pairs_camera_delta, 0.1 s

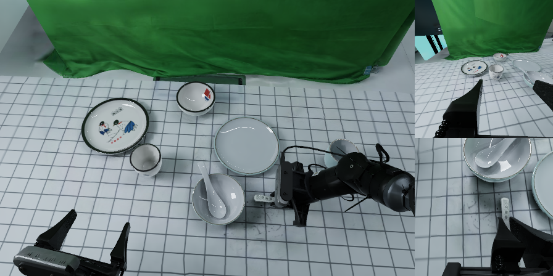R 168 150 661, -48 39 78, 12 -86 50, 16. L -202 160 504, 21 -70 68, 97 22 -7, 99. Camera 676, 0 -49 -87

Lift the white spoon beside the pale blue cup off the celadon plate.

R: position x=-1 y=+23 z=+8 rotation rx=+1.0 ry=-0.5 rz=-1.0 grip=-16 | L: position x=+0 y=+0 z=+0
